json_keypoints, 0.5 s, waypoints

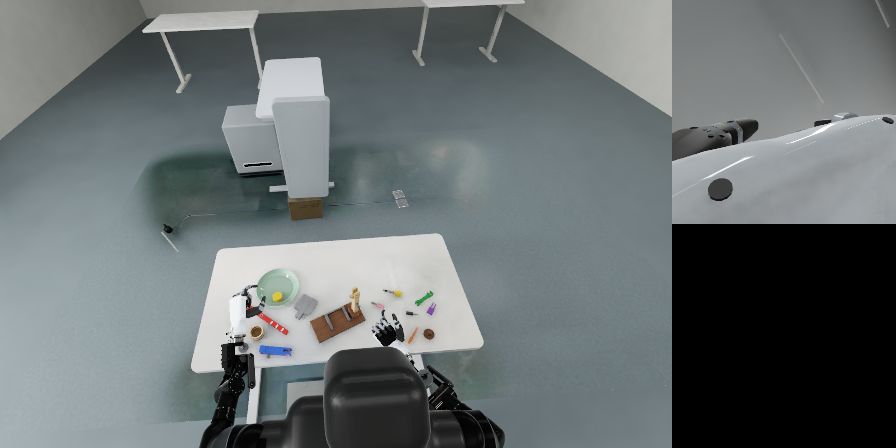R 398 -167 177, 73 -9 68, 60 56 -57, 41, tips -27 113 187, -31 176 207, -38 125 157, -59 130 148, -79 136 140. L 486 319 237, 70 -70 -15, 63 52 58, 43, tips 9 109 197, 11 186 203, 23 127 151, 45 133 146, 66 138 140. Camera -45 34 1238, 65 -2 -76, -5 -100 -2
{"right": {"points": [310.8, -156.4, 95.0, 379.4, -184.4, 194.3, 416.3, -149.8, 159.6], "thumb": [-26.8, 112.6, 187.5], "index": [-31.5, 175.8, 207.0], "middle": [-38.2, 124.8, 157.0], "ring": [-58.6, 130.3, 148.2], "little": [-78.9, 136.4, 140.3]}, "left": {"points": [401.5, 402.5, 254.7, 506.0, 335.4, 255.2, 465.9, 302.7, 218.7], "thumb": [9.2, 108.8, 196.8], "index": [10.8, 185.6, 202.8], "middle": [22.9, 127.2, 150.8], "ring": [44.6, 132.9, 145.6], "little": [65.9, 137.6, 140.2]}}

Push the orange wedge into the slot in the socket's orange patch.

{"right": {"points": [282.4, -139.3, 96.2, 357.8, -203.9, 171.3, 396.4, -158.1, 142.6], "thumb": [-26.8, 113.1, 187.3], "index": [-31.5, 175.1, 207.0]}, "left": {"points": [401.8, 402.0, 254.7, 505.8, 334.6, 254.9, 466.5, 302.5, 219.1], "thumb": [9.2, 108.0, 196.8], "index": [10.7, 186.1, 202.8]}}
